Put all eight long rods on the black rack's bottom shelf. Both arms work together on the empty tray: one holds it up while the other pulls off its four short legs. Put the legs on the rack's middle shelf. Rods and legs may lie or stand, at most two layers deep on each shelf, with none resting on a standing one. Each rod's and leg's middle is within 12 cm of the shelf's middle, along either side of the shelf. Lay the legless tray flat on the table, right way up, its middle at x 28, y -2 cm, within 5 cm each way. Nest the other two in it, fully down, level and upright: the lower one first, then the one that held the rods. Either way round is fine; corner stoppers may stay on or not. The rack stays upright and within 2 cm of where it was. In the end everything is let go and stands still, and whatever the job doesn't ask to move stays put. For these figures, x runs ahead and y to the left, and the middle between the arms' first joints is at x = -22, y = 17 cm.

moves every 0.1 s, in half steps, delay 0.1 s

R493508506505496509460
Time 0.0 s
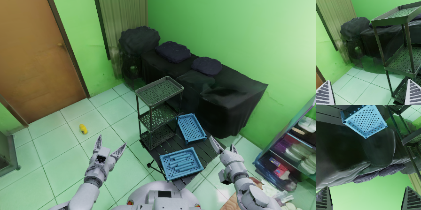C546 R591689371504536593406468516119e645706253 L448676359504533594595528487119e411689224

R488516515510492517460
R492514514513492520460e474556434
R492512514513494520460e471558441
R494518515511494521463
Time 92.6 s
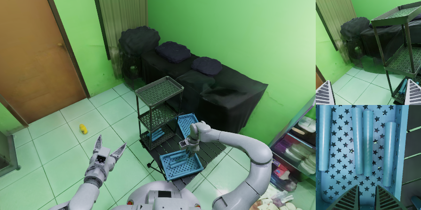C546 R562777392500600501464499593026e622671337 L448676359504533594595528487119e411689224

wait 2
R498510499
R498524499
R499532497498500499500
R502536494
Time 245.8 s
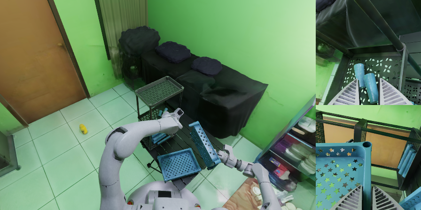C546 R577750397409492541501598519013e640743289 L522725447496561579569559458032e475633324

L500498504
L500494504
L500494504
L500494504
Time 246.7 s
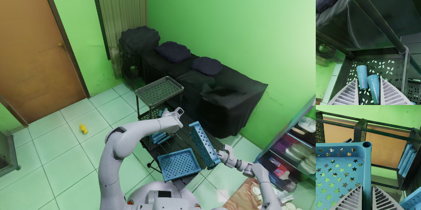C546 R577750397409492541501598519013e640743289 L521722448496560580569560459034e475633324

L502492501
hold
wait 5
L501498487500500500507
L501498477500500500507
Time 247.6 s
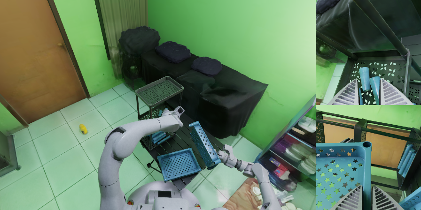C546 R577750397409492541501598519013e640743289 L522720447496560580569560458037e474632323

L499498470
L501498470
L501498470
L502498468
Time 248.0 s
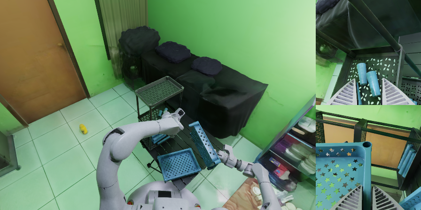C546 R577750397409492541501598519013e640743289 L522720442496560580568560458040e473630320

L502498468
L502498468
L499498470
L499498470
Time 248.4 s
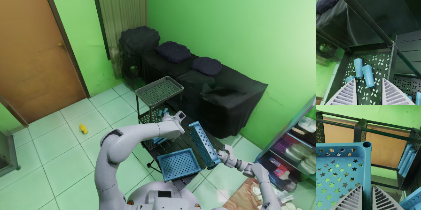C546 R577750397409492541501598519013e640743289 L522719436496560580568560458040e472629317

L502498468
L501498470
L502496473501502498500
L505496472501504496500
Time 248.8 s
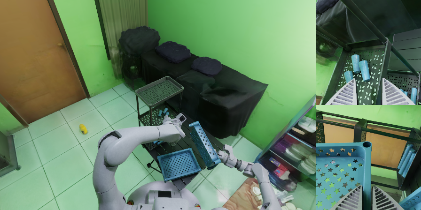C546 R577750397409492541501598519013e640743289 L523718430497560580568560458040e471627313

L507496471e492488471
L507494472501504496500e497490471
L512496475501508496500
L516494476504510495500
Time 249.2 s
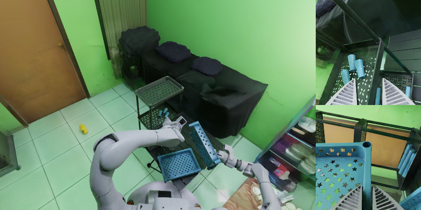C546 R577750397409492541501598519013e640743289 L525718424502559581568559456040e468625308

L520492478505512493500
L519492479505512493500
L520492482505514493500
L524492482505516493500
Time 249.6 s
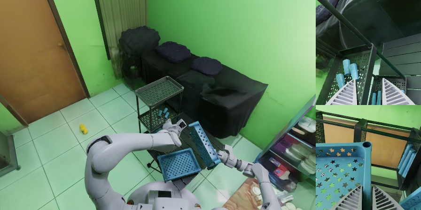C546 R577750397409492541501598519013e640743289 L528716421510557582566558452040e463624306

L524492482506516491500
L522492483506516491500
L522492483506518491500
L524492484506520491500
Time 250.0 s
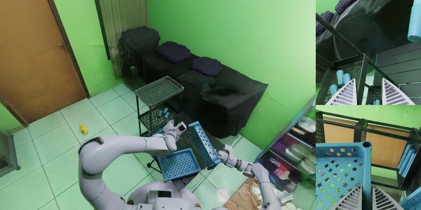C546 R577750397409492541501598519013e640743289 L534714417524552582562557446040e454624305

L522492483506520491500
L522492483506520490500
L524492482507522488500
L524494482504522489500e434526526
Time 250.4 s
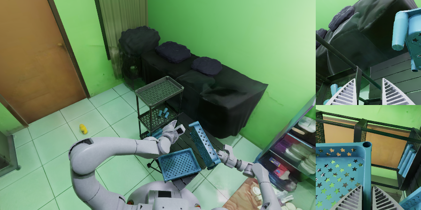C546 R577750397409492541501598519013e640743289 L538712414539545580556557440040e445626306

L514500486501512492500e455520521
L510502491501512492500
L515498489505518493500
L515498489503516493500
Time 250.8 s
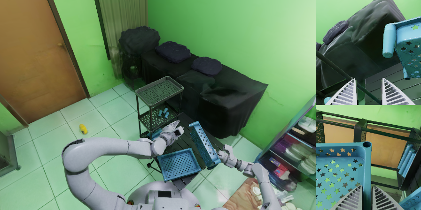C546 R577750397409492541501598519013e640743289 L542711412551540576552556436040e436630310

L515498489504514491500
L515498489504516491500
L513500488501516492500
L512498492502512494500
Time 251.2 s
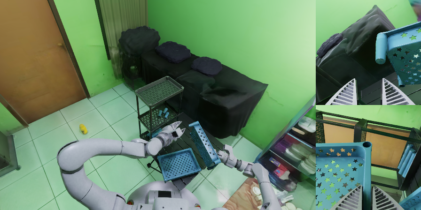C546 R577750397409492541501598519013e640743289 L544710410559536572548556432040e430634312

L512498492502512494500e467528519
L510500491502512494500e464532520
L507504494500510494500
L507504494500508494500
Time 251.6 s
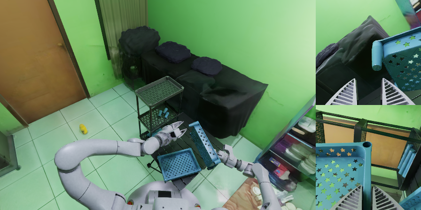C546 R577750397409492542501598519013e640743289 L547708409567532567544557430040e424638315

L509500493500510494500
L507500492501510496500
L507498494502508494500
L509496495502508494500
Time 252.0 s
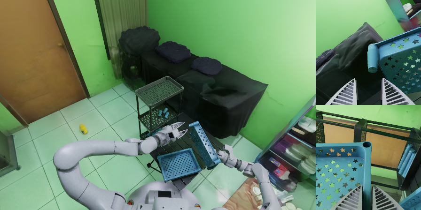C546 R577750397409492542501598519013e640743289 L548708408572529563540557428040e421642317

L509500495502510494500
L508498497502510494500
L509498495500510494500
L509498495502510494500
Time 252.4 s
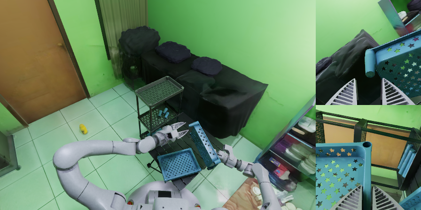C546 R577750397409492542501598519013e640743289 L550707406578525558537557427040e418645319

L505500498501506496500
hold
hold
hold
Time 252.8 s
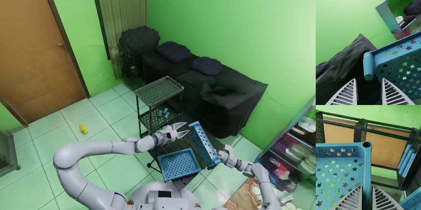C546 R577750397409492542501598519013e640743289 L551707406579523556535557426040e417647320

hold
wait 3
L511498504
L522496509
L526498510
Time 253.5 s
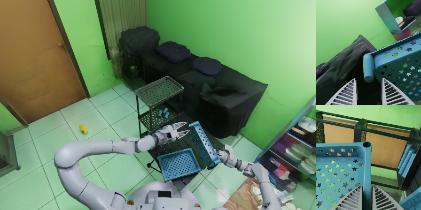C546 R577750397409492542501598519013e640743289 L553706407580523556535558426040e419646321

L525502512
L520502510
L519502507e512504518
L520500508e512504520
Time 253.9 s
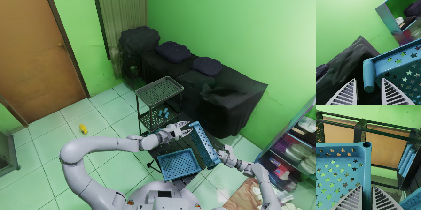C546 R577750397409492542501598519013e640743289 L558705408580522556535558426040e423645324

L509508510
L502508505
L499504504
L499502504498498499468
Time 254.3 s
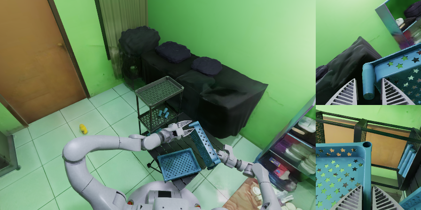C546 R577750397409492542501598519013e640743289 L559706409580523556535558426040e424645326

L499502502498498499468
L499502502498500499485
L499502502498500499492
L499502502500500500492
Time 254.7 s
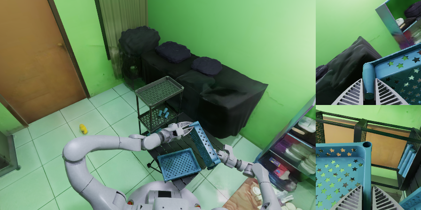C546 R577750397409492542501598519013e640743289 L559706409580523556535557426017e424646326

L499502502500498500492
hold
hold
L490502498
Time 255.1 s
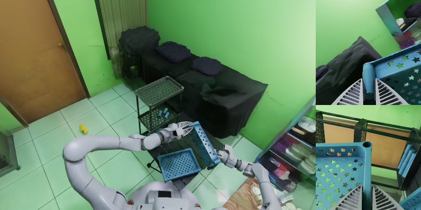C546 R577750397409492542501598519013e640743289 L559706409580523556535557426017e423646326

L483504495
L483502493
L485500494
L485502494
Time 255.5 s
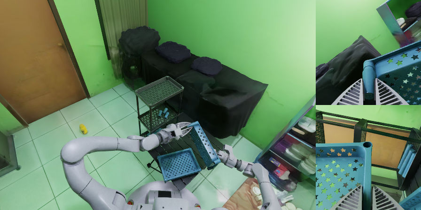C546 R577750397409492542501598519013e640743289 L556707409580523556536557426017e421647325

L488500493
L488500493
L490500494
L490500494
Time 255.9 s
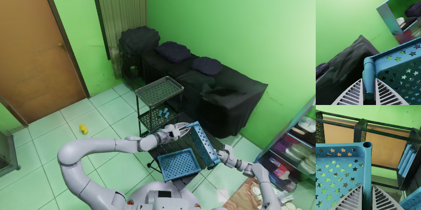C546 R577750397409492542501598519013e640743289 L554707408579523556536557426017e419647323

L491500494
L491500494
L491502494e483512493
L493500495e484512496
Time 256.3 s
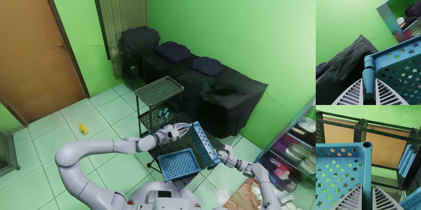C546 R577750397409492542501598519013e640743289 L552707407579522556536557426017e417648322

L493492495
L491482494
L495482496
L498492499
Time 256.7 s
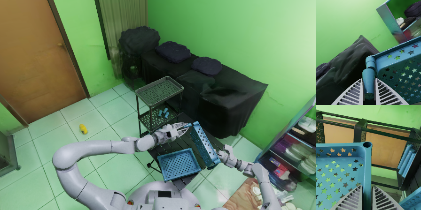C546 R577750397409492542501598519013e640743289 L551704406580522556536557426017e415649320

hold
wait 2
R507500509502500494490 L488506502496490505490
R515502517505500487490 L477510504493480508490
R520500521507498483490 L473510502494478510490
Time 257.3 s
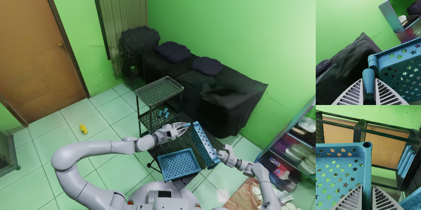C546 R578750398409495542505598521013e640742291 L548705407575526561540555427017e416647317

R522498521507498483490 L473510502493478512490
R522492526508498484490 L473510504493476512490
R521494523508498486490 L474510505495476513490e529470486
R521492523508500486490 L474512505495478513490e530474490
